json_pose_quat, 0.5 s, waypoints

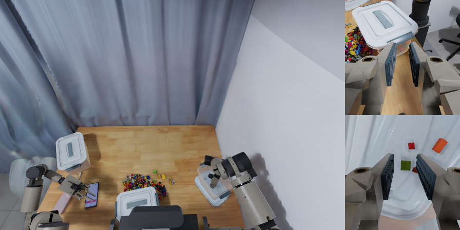R 394 -362 43, 0 0 -100, 82 -57 0, 26. L 265 407 231, -30 -79 -54, -94 35 -1, 16. Camera -84 -34 1258, 70 -3 -71, -3 -100 2
{"right": {"position": [0.394, -0.362, 0.043], "rotation": [0.000, -0.885, -0.465, 0.000], "gripper": 0.026}, "left": {"position": [0.265, 0.407, 0.231], "rotation": [0.395, 0.497, -0.722, 0.276], "gripper": 0.016}}

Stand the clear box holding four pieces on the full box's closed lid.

{"right": {"position": [0.389, -0.354, 0.166], "rotation": [0.005, -0.894, -0.448, -0.016], "gripper": 0.027}}
